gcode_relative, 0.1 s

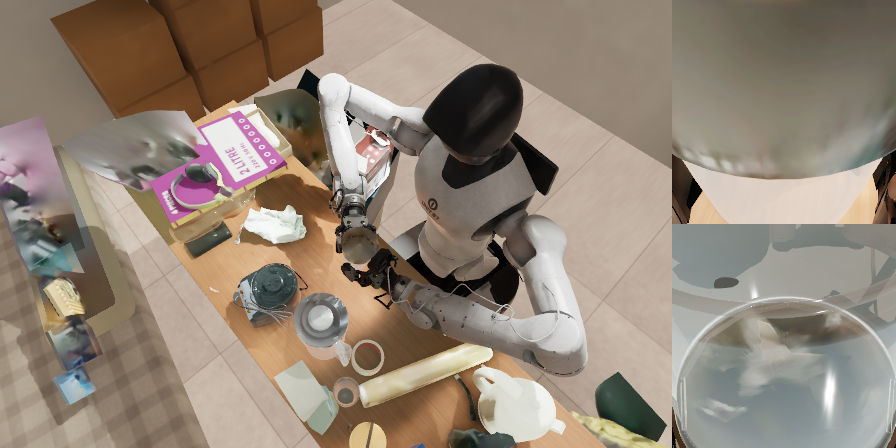R 379 -4 269, 47 87 15, -87 49 -9, 95. L 382 -21 210, 33 -94 -2, -94 -33 -4, 82. Camera 686 359 1230, -27 -42 -86, -84 54 0

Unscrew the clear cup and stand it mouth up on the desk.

T1 G91 G1 X-1.6 Y0.3 Z0.2 A-0.3 B0.2 C1.7 S54.9
T2 G91 G1 X-1.5 Y-0.1 Z0.2 A0.1 B0.0 C-1.4 S41.6
